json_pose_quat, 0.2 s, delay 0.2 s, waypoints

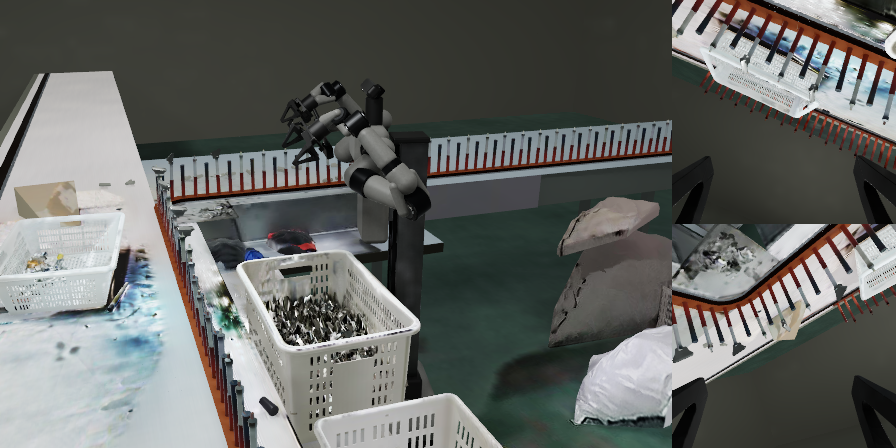R 321 -248 564, 78 0 -62, 30 88 37, 89. L 322 250 565, 78 1 -62, -31 87 -38, 90. Base. Camera 368 2176 1039, -9 -94 -34, -100 10 0
{"right": {"position": [0.321, -0.248, 0.564], "rotation": [0.421, 0.221, 0.873, 0.108], "gripper": 0.089}, "left": {"position": [0.322, 0.250, 0.565], "rotation": [0.422, -0.232, 0.870, -0.108], "gripper": 0.090}, "base": [0.000, 0.000, 0.000]}

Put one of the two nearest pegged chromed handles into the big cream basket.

{"base": [0.017, -0.010, -0.009]}
